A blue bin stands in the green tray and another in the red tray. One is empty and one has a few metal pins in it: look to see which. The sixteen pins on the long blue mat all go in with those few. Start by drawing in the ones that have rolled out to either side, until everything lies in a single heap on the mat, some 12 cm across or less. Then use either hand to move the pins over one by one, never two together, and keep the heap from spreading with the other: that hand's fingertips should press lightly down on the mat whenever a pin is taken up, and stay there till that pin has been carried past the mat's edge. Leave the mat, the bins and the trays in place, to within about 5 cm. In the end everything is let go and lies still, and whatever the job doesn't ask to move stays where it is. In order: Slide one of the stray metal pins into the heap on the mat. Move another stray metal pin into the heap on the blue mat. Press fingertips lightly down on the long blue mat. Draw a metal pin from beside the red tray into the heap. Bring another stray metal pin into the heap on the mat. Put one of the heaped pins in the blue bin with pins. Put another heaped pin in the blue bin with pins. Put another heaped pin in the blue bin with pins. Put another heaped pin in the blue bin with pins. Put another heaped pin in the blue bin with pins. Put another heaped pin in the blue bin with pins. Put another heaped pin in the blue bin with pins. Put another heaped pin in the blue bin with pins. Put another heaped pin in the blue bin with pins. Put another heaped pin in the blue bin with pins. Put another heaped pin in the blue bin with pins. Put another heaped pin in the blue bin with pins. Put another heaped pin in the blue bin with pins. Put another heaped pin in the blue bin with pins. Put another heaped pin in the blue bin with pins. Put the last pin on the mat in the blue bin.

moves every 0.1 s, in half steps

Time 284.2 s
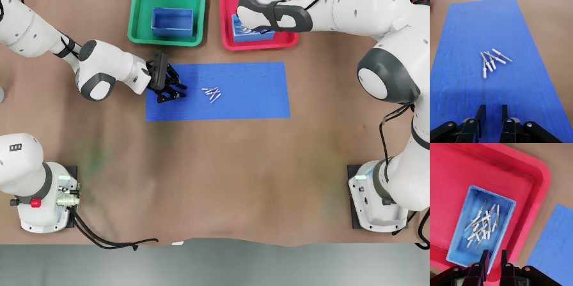C577 R531790410499600499545499411020e593665327 L474812365570571492488501401024e358688361

R480498425502480496500 L499504502
R480498429503480499500 L499504502
R476500432504478500500 L499504502
R469500424504476500500 L499504502
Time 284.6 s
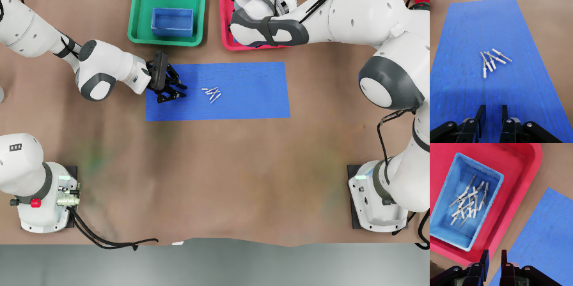C577 R524791400500600498553498415020e592663323 L474812365570571492488501401024e358688361

R478498437504480500500 L499504502
R475498434504480500500 L499504502
R473500433504478500500 L499504502
R468500425504476500500 L499504502
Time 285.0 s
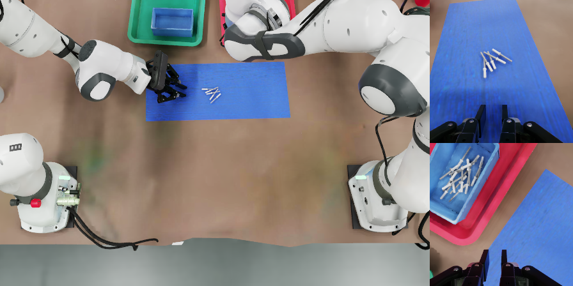C577 R518792390500600497561498421020e590663320 L474812365570571492488501401024e358688361

R477500439506480501500 L499504502
R474500435506480501500 L499504502
R472500434506480501500 L499504502
R465500426504478500500 L499504502
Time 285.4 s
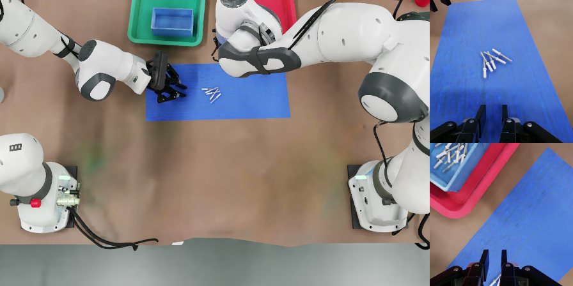C577 R511793380500600498568498426020e589662318 L474812365570571492488501401024e358688361

R476498441504482500500 L499504502
R473498437504480500500 L499504502
R471500436506480501500 L499504502
R466502429506478501500 L499504502
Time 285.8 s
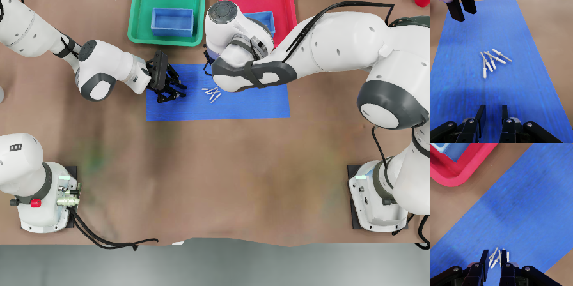C577 R505794370500600497574498433020e587662315 L474812365570571492488501401024e358688361

R475500443506482501500 L499504502
R473508442504480500500 L499504502
R470516442504480500500 L499504502
R467522440504480500500 L499504502
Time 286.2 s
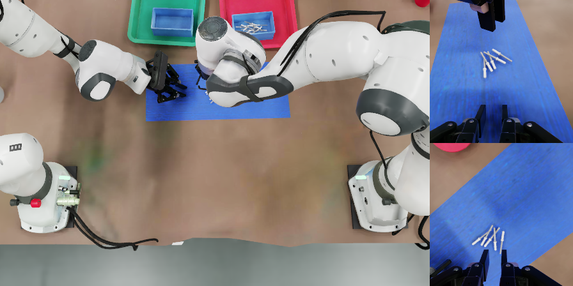C577 R499795360500600497580498440020e585662313 L474812365570571492488501401024e358688361

R473524451504482500500 L499504502
R482538470506482501500 L499504502
R492544489506484501500 L499504502
R498548499504484500500 L499504502
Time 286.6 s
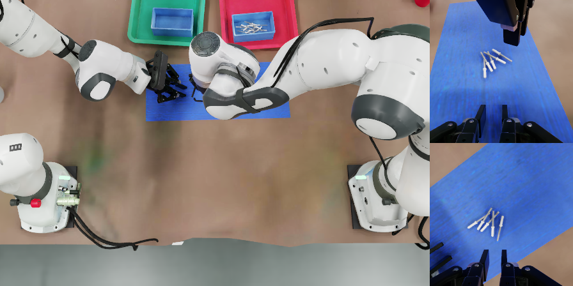C577 R496799354501600498584498446020e582664312 L474812365570571492488501401024e358688361

R501546503504486502500 L499504502
R498538504504486502500 L499504502
R498532504504488502500 L499504502
R498520504504490502500 L499504502
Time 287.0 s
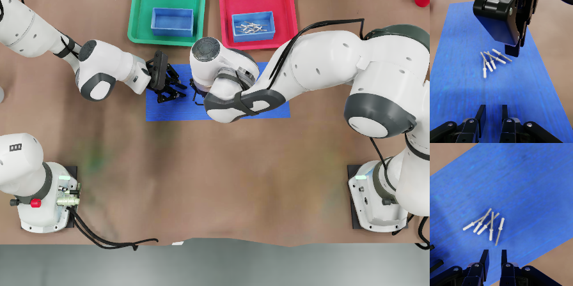C577 R496805353501600498586498450020e580666313 L474812365570571492488501401024e358688361

R498518504504492502500 L499504502
R497518505504494502500 L499504502
R497522505504494502500 L499504502
R499522506504494502500 L499504502
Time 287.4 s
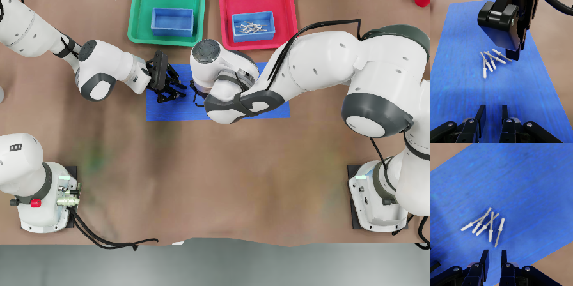C577 R496807353501600498587498450020e579667314 L474812365570571492488501401024e358688361

R499518506504496502500 L499504502
R499512506504496502500 L499504502
R496506507 L499504502
R498504508504496502500 L499504502
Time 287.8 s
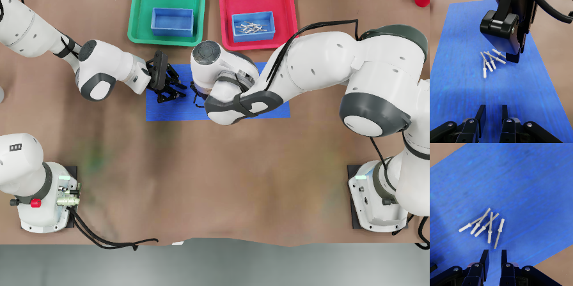C577 R496808353501600498587499451020e579668314 L474812365570571492488501401024e358688361

R498504508504496502500 L499504502
R498504508 L499504502
R498504508 L499504502
R498504508 L499504502
R499504506 L499504502
R500504504 L499504502
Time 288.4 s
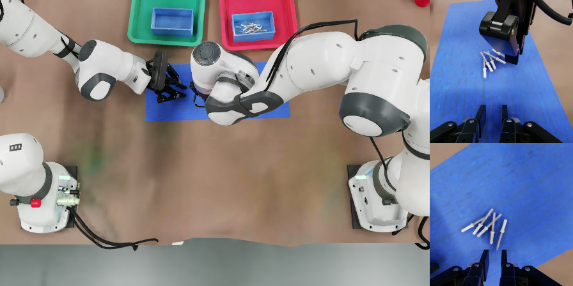C577 R496809354500600499588500452020e578668314 L474812365570571492488501401024e358688361

L499504502
L499504502
L499504502
L499504502
L499504502
L499504502
L499504502
L499504502
L499504502
R501502498 L499504502
R501504498 L499504502
R501508498 L499504502
R501512498 L499504502
R501514498 L499504502
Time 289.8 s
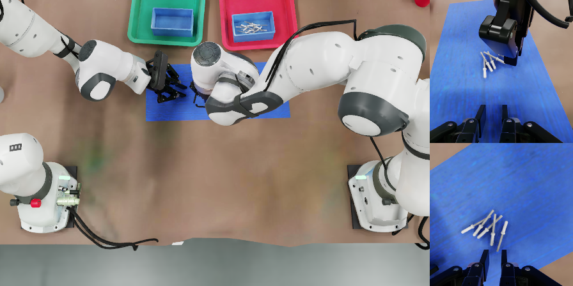C577 R496810354500600500588500452020e578668315 L474812365570571492488501401024e358688361

R501514498 L499504502
R501512498 L499504502
R501512498 L499504502
R500510500 L499504502
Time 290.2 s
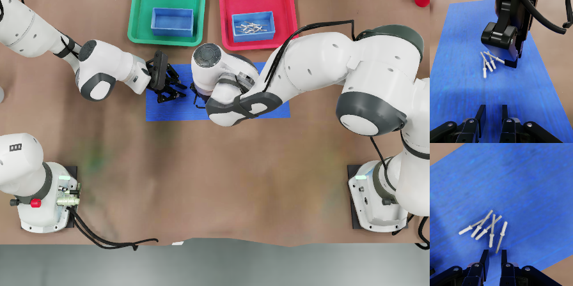C577 R496811354500600500588500452020e578669315 L474812365570571492488501401024e358688361

R500510500 L499504502
R500508500 L499504502
R500504500 L499504502
L499504502
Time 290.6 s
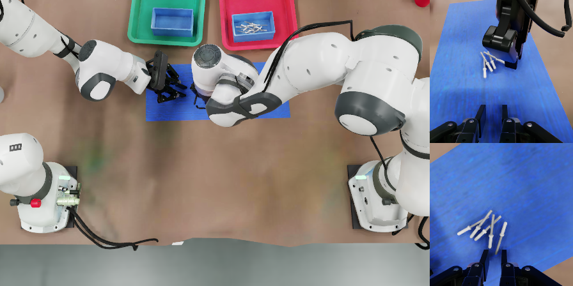C577 R496812354500600500588500452020e577670315 L474812365570571492488501401024e358688361

L499504502
L499504502
L499504502
L499504502
L499504502
L499504502
L499504502
L499504502
L499504502
L499504502
R498506499 L499504502
R498510499 L499504502
R498510499501500498480 L499504502
R498508499501500498480 L499504502
R497508501500500500483 L499504502
